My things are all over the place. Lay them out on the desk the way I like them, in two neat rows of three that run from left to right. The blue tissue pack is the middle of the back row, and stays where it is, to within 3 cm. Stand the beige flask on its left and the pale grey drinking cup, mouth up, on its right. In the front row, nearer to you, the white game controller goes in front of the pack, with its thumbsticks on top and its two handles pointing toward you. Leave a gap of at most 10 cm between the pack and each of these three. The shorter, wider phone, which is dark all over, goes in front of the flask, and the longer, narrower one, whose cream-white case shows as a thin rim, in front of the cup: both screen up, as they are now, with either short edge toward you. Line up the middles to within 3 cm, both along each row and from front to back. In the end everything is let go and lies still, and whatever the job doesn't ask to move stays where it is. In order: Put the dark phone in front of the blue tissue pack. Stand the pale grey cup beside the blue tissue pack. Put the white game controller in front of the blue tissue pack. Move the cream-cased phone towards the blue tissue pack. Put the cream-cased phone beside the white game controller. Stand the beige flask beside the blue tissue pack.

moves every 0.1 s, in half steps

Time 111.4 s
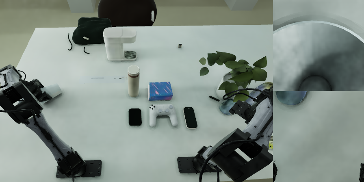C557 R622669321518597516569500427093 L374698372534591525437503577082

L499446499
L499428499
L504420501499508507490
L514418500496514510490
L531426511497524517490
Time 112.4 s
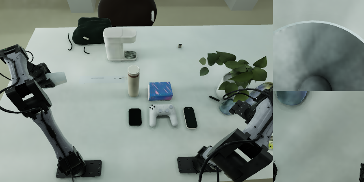C557 R622668321518597517569500427093 L385679382528594522456492589082

L534404540525536542490
L533400547530538544490
L533406552533536544490
L528412559535536544490
L523420554533530541490
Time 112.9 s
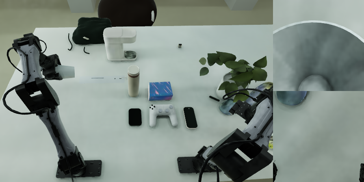C557 R622668321518597517569500427093 L398671391519595525482479596082

L518422549533528538490
L511422542530522535490
L507420538530520533490
L497434528524512524490
L490452518518508518490
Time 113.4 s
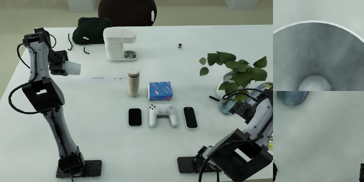C557 R622668321518597517569500427093 L405668396514595527496473596082

L483464511513504513490
L482472507511502511490
L483478506510502510490
L484486504507500507490
L487492501503500506490
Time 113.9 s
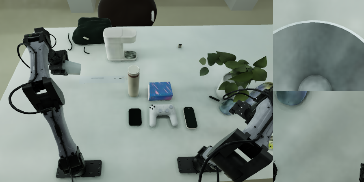C557 R622668321518597517569500427093 L405668396514595528496473596082

L489496503
L489498503503500506490
L487496504503500506490
L486496503503500506490
L486496503503500506490
L486496503503500506490
L487496504503500506490
L487496504503500506490
L489496506503500506490
L490496504503502506490
L490496504504500504490
L490496504504502504490
L490496504504502504490
L492496506503502506490
L490496504503502506490
L490496504503502506490
L490496504503500506490
L490496504503502506490
L494492523508508514490
L497490540516516521490
L511490551518522527490
L527490558520528528490
L544486566521534530490
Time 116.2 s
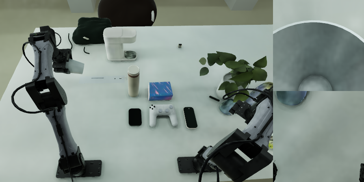C557 R622668321518597517569500427094 L410668399511595529508470595082

L552486569523536531490
L530486558521526527490
L531482557523526528490
L535478558525528528490
L528478554523524525490
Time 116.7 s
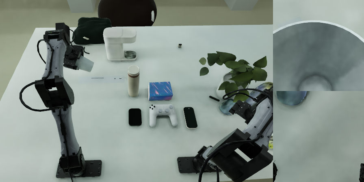C557 R622668321518597517569500427094 L422667406507594534529465589082

L541474555525526525490
L552470558527528527490
L544470558528526525490
L551464557528526525490
L554458557531526525490
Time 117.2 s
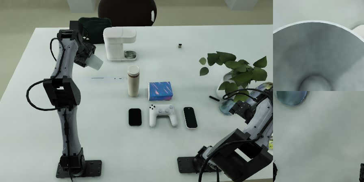C557 R622668321518597517569500427094 L435665411506592539547463580082

L547456555533524524490
L557452554534526523490
L559448551535526524490
L558444549534524523490
L562436545537524523490
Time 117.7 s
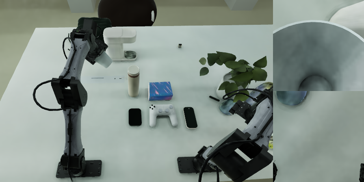C557 R622668321518597517569500427094 L449662415506589546562461568082

L565430545540524520490
L566430544540524520490
L566422538541522518490
L568412534542520517490
L569400533545520514490
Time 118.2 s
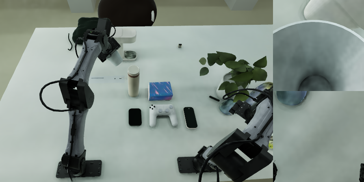C557 R622668321518597517569500427094 L466658417508584554576460551082

L547404530542514511490
L547392527544514510490
L549382524548514508490
L561372518551516508490
L552374518548514506490
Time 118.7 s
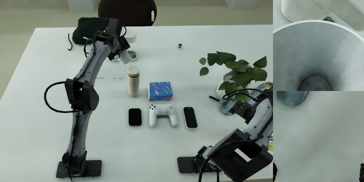C557 R622668321518597517569500427094 L479655418511579561584460537082

L554370511548514506490
L554368508548512506490
L561360507552514504490
L547362507549510501490
L552358504551512500490
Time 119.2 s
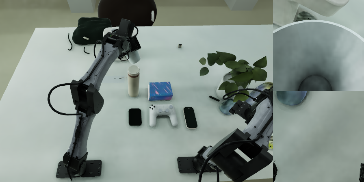C557 R622668321518597517569500427094 L493649416516573566589460523082

L554362503549512499490
L562366500551512500490
L575378496549514501490
L581382493548516500490
L578388493547514501490
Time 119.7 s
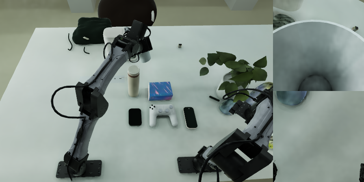C557 R622668321518597517569500427094 L509644412523566571592461507082

L572406499544512501490
L571422503541512501490
L574438506538512501490
L557448511533508501490
L564462510531508503490
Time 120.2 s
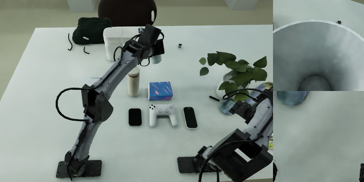C557 R622668321518597517569500427094 L523641407529560574593465492082

L571472508533508504490
L581474504533510504490
L564466507531506500490
L564470504531506500490
L564468504533506501490
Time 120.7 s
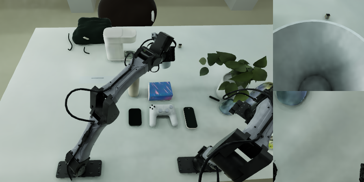C557 R622668321518597517569500427094 L537644403533558575594471481082

L574474500534508503490
L581492493531510506490
L585502489528510506490
L581500490530510504490
L574506494528508506490
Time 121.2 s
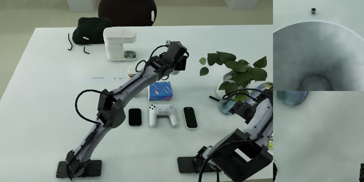C557 R622668321518597517569500427094 L552650396537555575593480469082

L568510494528506506490
L568516494528506506490
L547498504525502500490
L544506504524502501490
L542514503523502503490
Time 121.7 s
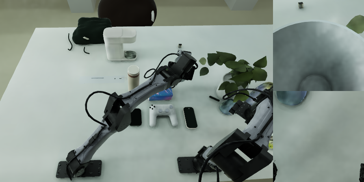C557 R622668321518597517569500427094 L563658391539554575591488461082

L551530497523502506490
L544524499521502504490
L545530492518504504490
L544528490518504501490
L547530490518504501490
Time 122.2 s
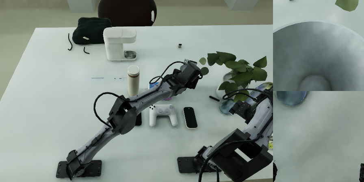C557 R622668321518597517569500427094 L570669385539556573589496455082

L542542494517504500490
L535544499516502499490
L523530506517498494490
L516514516517496492490
L511504520518494490490
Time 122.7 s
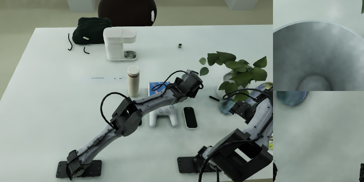C557 R622668321518597517569500427094 L574682382539558571588500452082

L510494521518496490490
L508494520518496490490
L507492518516496490490
L510484518516494490490
L510478518517494489490
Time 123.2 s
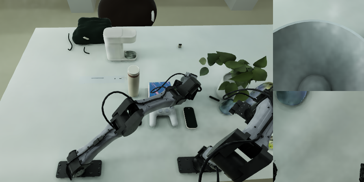C557 R622668321518597517569500427094 L573687382539558571587501451082

L508482520516494490490
L507490518514494492490
L506488517514494492490
L506488517514494492490
L506486517514494492490
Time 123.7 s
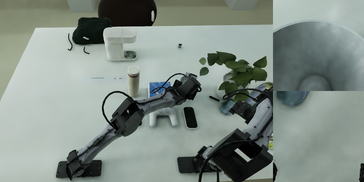C557 R622668321518597517569500427094 L574687382539557572588501452082

L504486516513496493490
L504486516513496493490
L504486513511496494490
L504486513510496496490
L503486511510496496490
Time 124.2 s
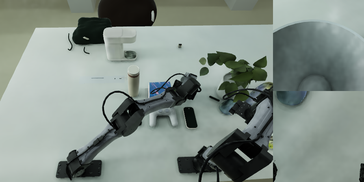C557 R622668321518597517569500427094 L574687382539556573588501452082

L503486511510496496490
L503486511510496496490
L506486511510498496490
L506486511508498494490
L506486511508498494490
L504486510508498494490
L504486510508498494490
L507486516513496493490
L508486520516494490490
L508486520516494490514
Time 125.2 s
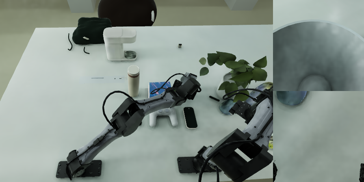C557 R622668321518597517569500427094 L574687383539555574588501453082

L508488517514496492513
L508486514513496493512
L507486513513496493500
L507486513511496494500
L506486511510496493500
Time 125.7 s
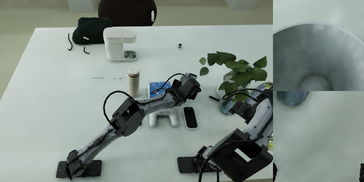C557 R622668321518597517569500427094 L574687384539553575589501454093

L503448497511498489500
L499406484510498484500
L486396463510498487500
L477384449510498487500
L472368441511496483500
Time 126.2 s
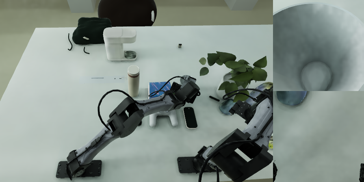C557 R622668321518597517569500427094 L570687377538556574588504452093

L472352441514494477500
L483362469516492476500
L484372476514492475500
L466388477511492480500
L442402467506494489500
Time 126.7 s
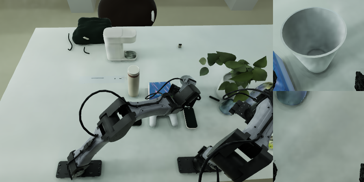C557 R622668321518597517569500427094 L565678367537556574588504452093

L435394460506496492500
L428394467504498493500
L418408472501498496500
L411428476497500500500
L435442483
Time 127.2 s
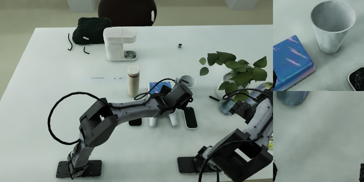C557 R622668321518597517569500427094 L551670359536560572587507451093

L432446489499502499500
L424448492499504499500
L408446487496504501500
L432440494
L435436489501504496500
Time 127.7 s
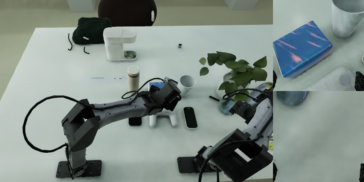C557 R622668321518597517569500427094 L537668356533566568586508450093

L429446480500506497500
L411454473497506500500
L434450484
L436446484501504496500
L435452477500504497500
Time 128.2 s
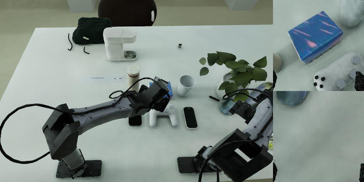C557 R622668321518597517569500427094 L524664351532569565585509448093

L415460469497504500500
L434458479
L432456477500502494500
L431462473499504496500
L415466466497504497500
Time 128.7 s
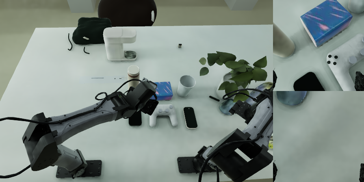C557 R622668321518597517569500427094 L511662346531573561584509447093

L436464476
L436464473500504494500
L432470469499504496500
L417474462497502497500
L438472472
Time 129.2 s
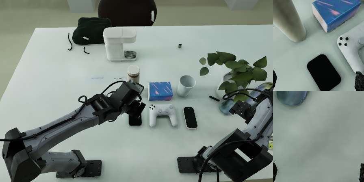C557 R622668321518597517569500427094 L498659341531575559584507446093

L439474470500502494500
L435482466499502496500
L419484459496502496500
L421478455497502494500
L432478458499502493500
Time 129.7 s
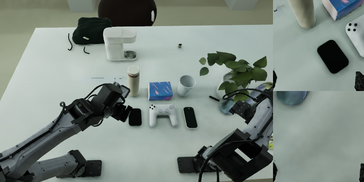C557 R622668321518597517569500427094 L485657335531576557585505448093

L445488462499502496500
L458494469
L466494475500502494500
L472492477501502493500
L476488482504502493500
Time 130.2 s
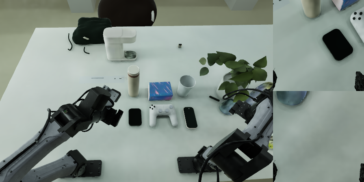C557 R622668321518597517569500427094 L476657330530578555586503449093

L480486483504502493500
L483488486504502493500
L483488489503502494500
L492486494506502494500
L500484503507500493500
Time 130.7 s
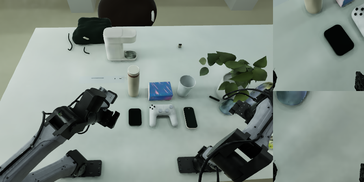C557 R622668321518597517569500427094 L473657327530579554586502449093

L504482504508500492500
L504482504508500492500
L504482504508502492500
L504482504508502492500
L504482504508502492500
L504482504510500493500
L504482504510500493500
L501482504510500493500
L503482506508500492500
L504484504508502492500
L504484504507500493500
L503484506508500494500
L503482506508500494500
L503482506508500494500
L503482506508500494500
L504482504508500492500
L504482504508500492500
L504482504508500492500
L503482506508500494500
L503482506508500494500
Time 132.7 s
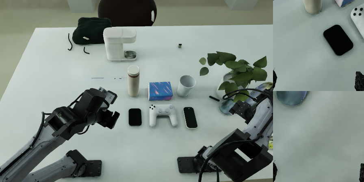C557 R622668321518597517569500427094 L473657327531578554586501449093

L503484506508500494500
L504486507508500494500
L503486506507500493500
L506486506507500493500
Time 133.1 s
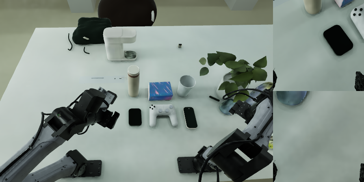C557 R622668321518597517569500427094 L473656327531578554586501449093

done
